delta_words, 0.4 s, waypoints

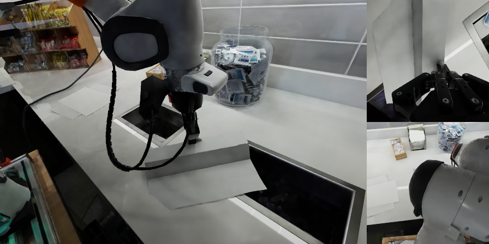R -13 340 363, 1 100 1, -15 -1 99, 9. Camera 404, -6 61 79, 99 11 0

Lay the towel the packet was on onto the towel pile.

R left 7 up 4 near 2 tipnear 1 close 9
